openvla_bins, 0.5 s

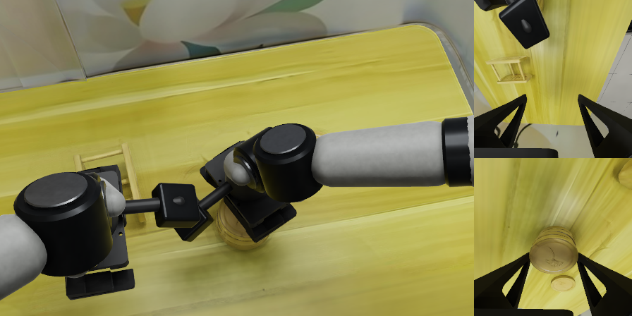R 13 72 891, -1 49 87, -58 -71 39, 78. L -151 103 736, -3 45 89, 20 88 -44, 89. Camera 868, 0 -48 -88

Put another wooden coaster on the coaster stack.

128 128 128 128 127 128 255 128 128 128 128 128 128 252
